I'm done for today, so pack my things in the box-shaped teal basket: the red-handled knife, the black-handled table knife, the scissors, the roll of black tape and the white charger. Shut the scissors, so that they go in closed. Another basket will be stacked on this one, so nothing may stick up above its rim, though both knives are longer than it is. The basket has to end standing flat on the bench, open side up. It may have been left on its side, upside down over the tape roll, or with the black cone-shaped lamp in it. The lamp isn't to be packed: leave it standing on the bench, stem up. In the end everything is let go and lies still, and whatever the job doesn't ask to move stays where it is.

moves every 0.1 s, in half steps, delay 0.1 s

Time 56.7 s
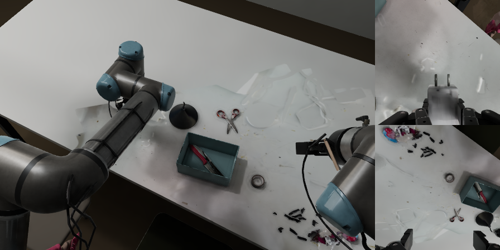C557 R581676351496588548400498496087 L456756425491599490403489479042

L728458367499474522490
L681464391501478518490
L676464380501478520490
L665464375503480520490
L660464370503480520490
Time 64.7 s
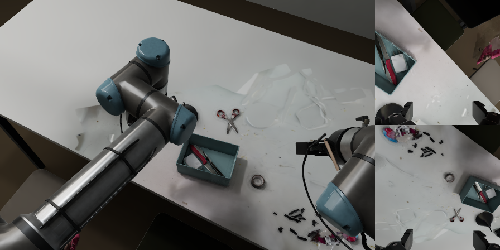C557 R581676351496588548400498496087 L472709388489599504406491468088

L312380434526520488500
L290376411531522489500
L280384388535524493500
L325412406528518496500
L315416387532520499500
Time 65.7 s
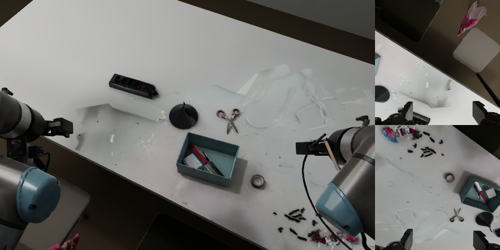C557 R581676351496588548400498496087 L414677358500593538401504490088

L411486411522510509500
L444494442513506506500
L468498466507504503500
L483500482
L491500493
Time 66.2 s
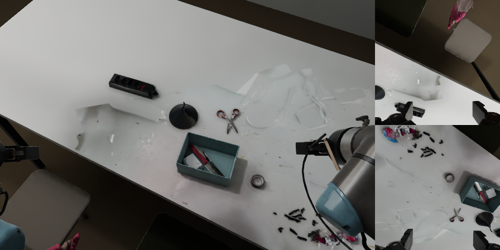C557 R581676351496588548400498496087 L400674345499588548400501496088

L495502497
hold
hold
hold
hold
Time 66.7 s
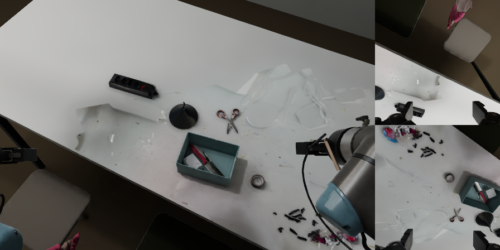C557 R581676351496588548400498496087 L400675345499588548400501496088

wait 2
R503512508498500500500
R510544527492500503500
R516594554483500505500
R515658583471500509500
R504724605459500508500
R499692585465500507500
R477736587460500504500
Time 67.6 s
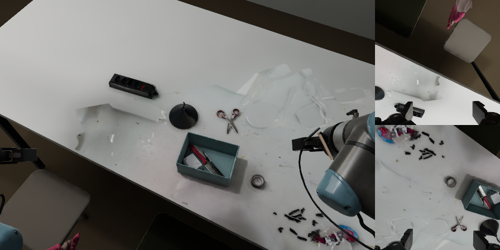C557 R583692360493592538400494496087 L400675345499588547400501496088

R451772578456498501500
R454724558463498498500
R432754545461498494500
R417766525460498490500
R431712513468498491500
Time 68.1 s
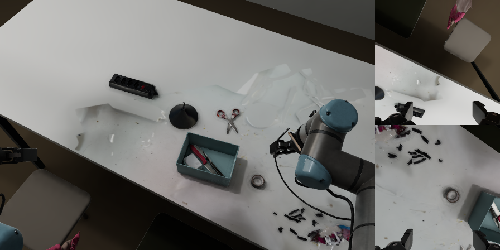C557 R578728371493598519400493497087 L400675345499588547400501496088

R423714498470498488500
R427690485474496490500
R438656481478498491500
R455610483485498492500
R474568488489498496500
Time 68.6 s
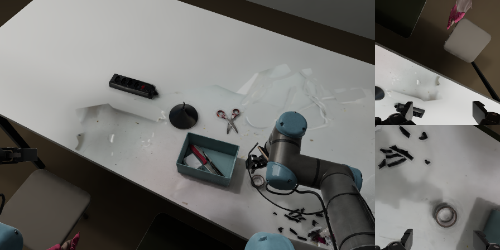C557 R566760371498600502400498496087 L400675345499588547400501496088

R487536492493500497500
R493518495
R497510496
R498506498
hold
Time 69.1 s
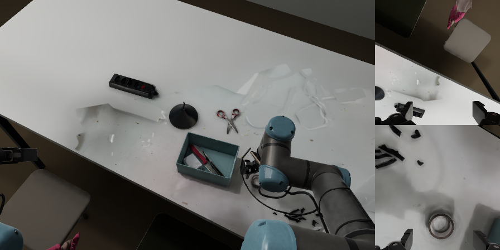C557 R564765370499600500400499496087 L400675345499588547400501496088

hold
hold
hold
hold
R500508500502500500483
R502518500502500500483
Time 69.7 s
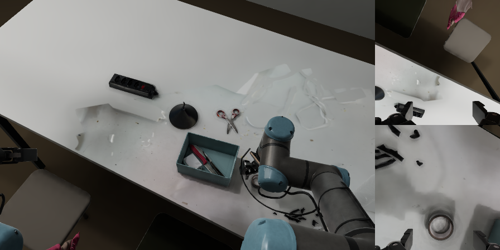C557 R564765370499600500400499496087 L400675345499588547400501496088

R502528502502500500483
R502534502
R502538502500500500492
R502540502
R502538502
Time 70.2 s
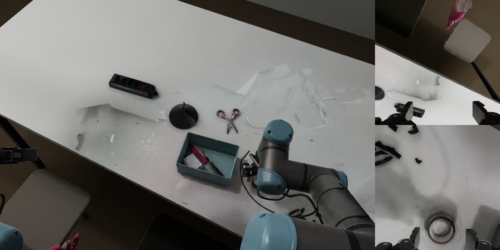C557 R564769370500600500400500496069 L400675345499588547400501496088

R502534502
R502530500
R502526500
R500520500500498500460
R500512500500498500460
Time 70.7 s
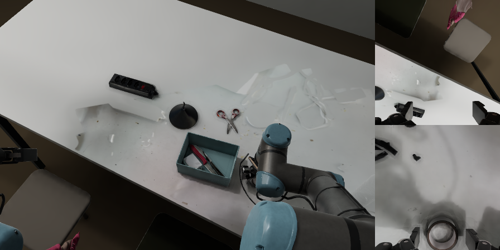C557 R564774370500600500400500496069 L400675345499588547400501496088

R500508500500500500460
hold
R500502500500500500460
R500500500500500500460
R500500500500500500460
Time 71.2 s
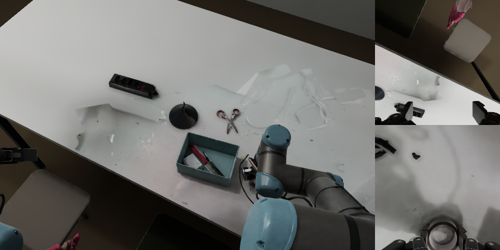C557 R564775370500600500400500496045 L400675345499588547400501496088

R500500500500500500460
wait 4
R500478500
R500454500
R500416500
R500384502
R500362502
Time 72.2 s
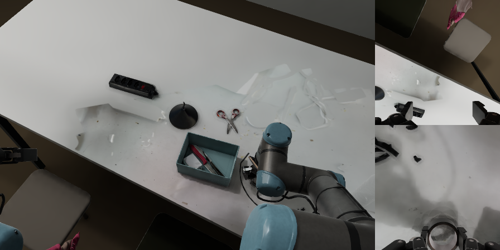C557 R564771370500600500400500496045 L400675345499588547400501496088

R500348502
R500380502
R500414500
R500450500
R500472500
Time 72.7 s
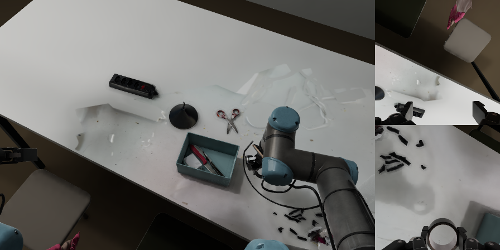C557 R564753370500600500400500496045 L400675345499588547400501496088

R500486502
R500490502
R500494502
hold
hold
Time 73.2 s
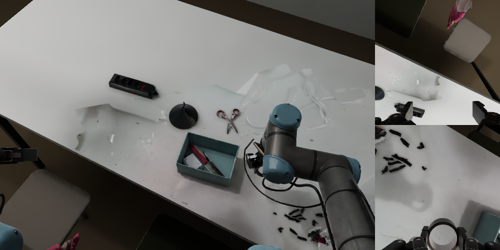C557 R564750370500600500400500496045 L400675345499588547400501496088

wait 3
R498502502
R493502507498506498490
R486502514497512494490
R476500526496520488490
R465498536495528483490
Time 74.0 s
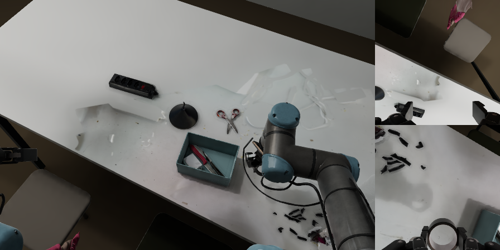C557 R564750371501600500400501498045 L400675345499588547400501496088

R452498544497536478490
R439498552498542474490
R428498558502546471490
R418498561505548469490
R411498562509548468490
